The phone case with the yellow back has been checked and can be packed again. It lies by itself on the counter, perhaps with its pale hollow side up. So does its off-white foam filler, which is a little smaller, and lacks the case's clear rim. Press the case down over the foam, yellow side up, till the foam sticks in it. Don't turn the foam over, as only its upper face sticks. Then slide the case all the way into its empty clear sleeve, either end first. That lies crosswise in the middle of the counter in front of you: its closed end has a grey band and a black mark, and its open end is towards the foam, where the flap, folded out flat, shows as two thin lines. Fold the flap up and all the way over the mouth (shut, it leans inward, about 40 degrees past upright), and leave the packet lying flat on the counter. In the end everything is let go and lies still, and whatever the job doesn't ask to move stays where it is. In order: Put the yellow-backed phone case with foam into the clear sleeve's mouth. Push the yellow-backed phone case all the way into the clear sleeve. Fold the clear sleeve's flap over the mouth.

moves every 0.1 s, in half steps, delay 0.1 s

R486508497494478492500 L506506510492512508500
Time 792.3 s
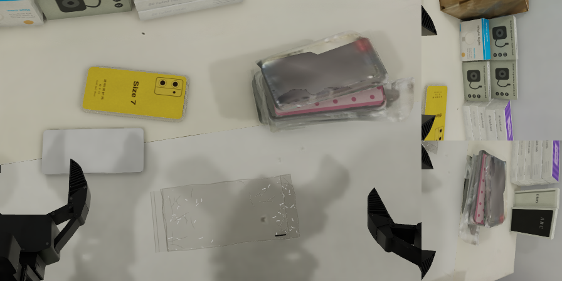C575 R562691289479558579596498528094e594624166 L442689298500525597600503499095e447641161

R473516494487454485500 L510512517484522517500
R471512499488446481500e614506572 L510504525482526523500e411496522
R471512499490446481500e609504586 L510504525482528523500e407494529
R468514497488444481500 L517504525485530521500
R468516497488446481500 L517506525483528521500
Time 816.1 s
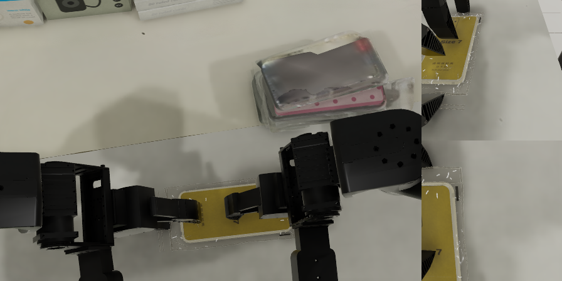C575 R520725281487599499401487490095e603634260 L486717277557582505418557491051e401626228

R504504501502500490500 L467502502
R504504501 L485500501e498502489
R504504501 L493498503e500504492
R504504501
R504504501
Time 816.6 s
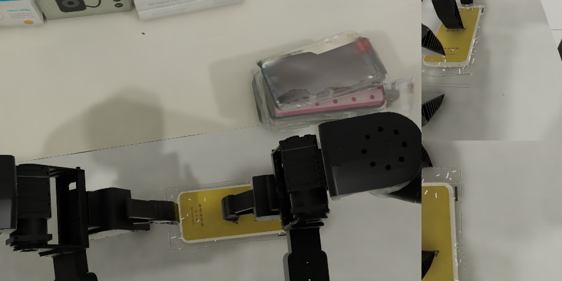C575 R520726281490600499401490489095e602635261 L482717278556582506418557491051e399625226

R506504501
R506504501
R506504501
R506504501
R506504501 L500502500
R506504501 L500504500
R504504501 L500506500
R506504501 L500506498
R506504501 L500506498
R506504501 L500506498
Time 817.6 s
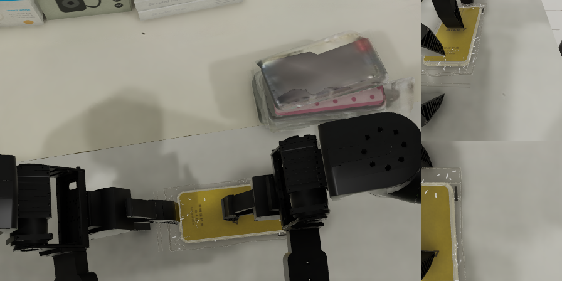C575 R520726281490600499401490489095e601635261 L482718278557582506418557491051e399625226

R506504501 L500500500
R506504501
R506504501
R506504501
R506504501 L504500501
R506504501 L508500502
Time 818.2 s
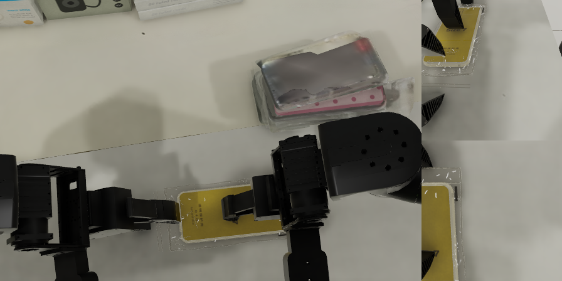C575 R520726281490600499401490489095e601635261 L482718278557582506418557491050e399625226

R506504501 L518498502
R506504501 L526498502
R506504501 L524494502
R506504501 L520490501
R504504501 L521484499
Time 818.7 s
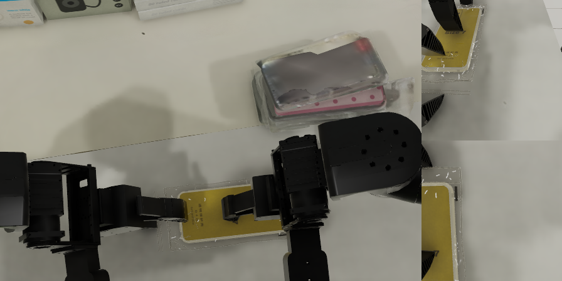C575 R520726281490600499401490489095e602635261 L485718279555583506417555491051e400626227

R504504501 L523476499
R506504501 L525472500499500494500
R504504501 L529472501500500492500
R504504501 L531480501502500492500
R504504501 L528488503
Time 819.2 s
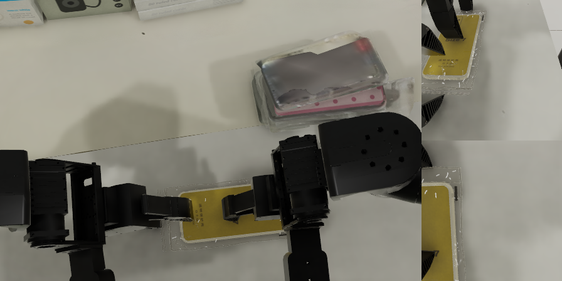C575 R520726281491600499401491489095e602635261 L488714279556583506418556491052e401626227

R504504501 L522494503
R504504501 L520496503
R504504501 L520500501
R504504501 L516500502
R504504501 L516502500
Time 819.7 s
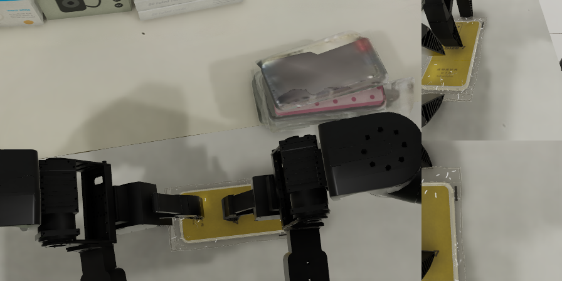C575 R520726281491600499401491489095e602635261 L491714279557582506418557491051e402627227

R504504501 L516504500
R504504501 L513502499
R504504501 L511502498
R504504501 L509502498
R504504501 L509502498
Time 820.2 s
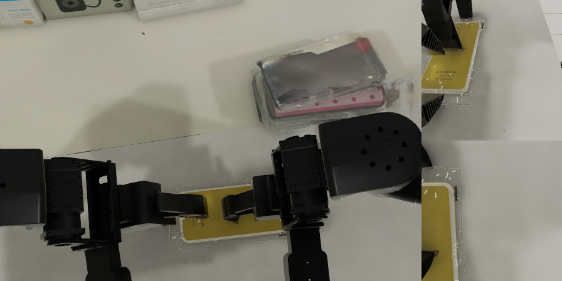C575 R520726281491600499401491489095e603634261 L492714279557582506418557491052e401627227

R504504501 L509500498
R504504501 L509500498
R504504501 L509502498
R504504501 L509502498
R518478502 L489480495498500500504
R532454503 L470458495
R545436511 L443444499502500500522
R550430514 L432440500502500499520
R539448516 L445454499502500499534
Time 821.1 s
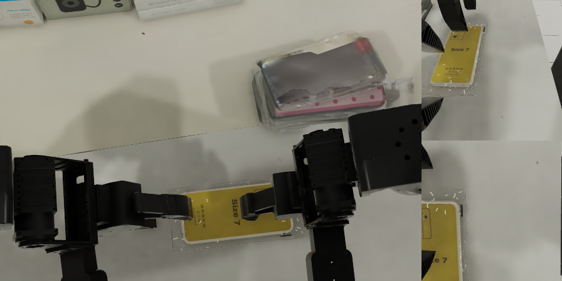C575 R530715281492600498401492489095e609630260 L483705277557582505419557491069e397622225

R520468513 L464470504502500500525
R511480507 L478480499500500500517
R510482509 L481484504502500500506
R506484508 L483486502
R506486510 L487486501
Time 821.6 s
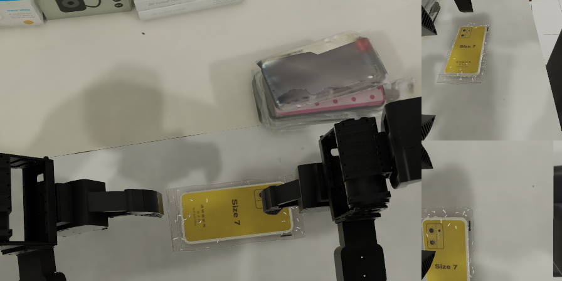C575 R534711282492600499401491489095e615626259 L476700277557582506418557491094e392616222

R506488510 L487488501
R506488510 L489488502
R504488507 L489488504
R504490507 L491490504
R503492507 L495494503
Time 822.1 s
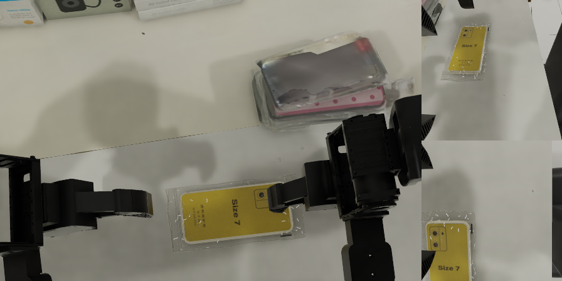C575 R535709282492600499401491489095e617625259 L473698277557582506418557492094e390614221

R499494506 L500496502
R498496508
R498496508
R498496508
R497496503
hold
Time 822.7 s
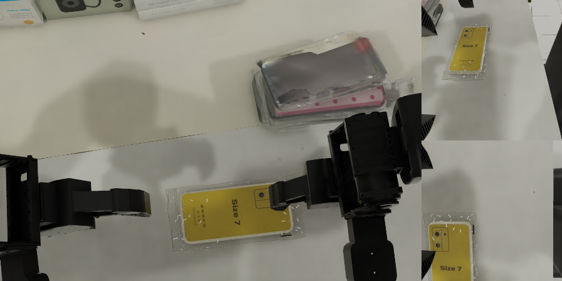C575 R535709283491600499401491489095e617625259 L473698277557582506418557492094e390613221

hold
hold
hold
hold
hold
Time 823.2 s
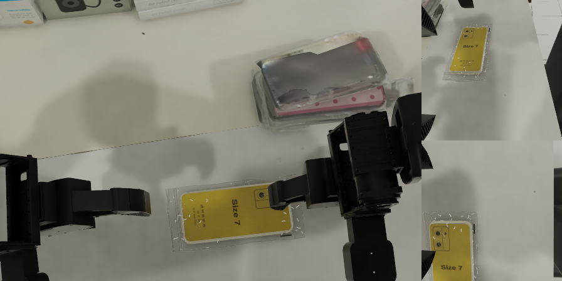C575 R535708283491600500401491489095e617625259 L473697277557582506418557492094e390613221

hold
hold
hold
hold
hold
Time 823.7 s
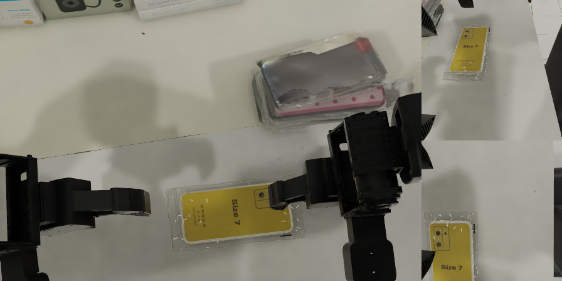C575 R535708283491600500401491489095e617625259 L473697277557582506418557492094e390613221

hold
hold
hold
hold
hold
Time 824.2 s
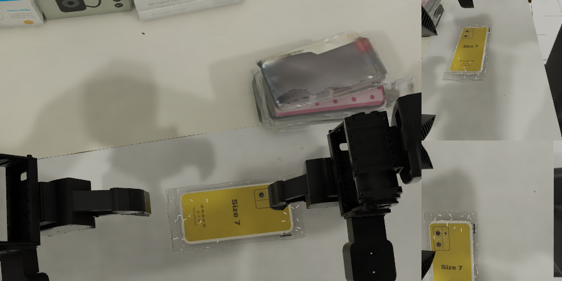C575 R535708283491600500401491489095e617625259 L473697277557582506418557492094e390613221

done
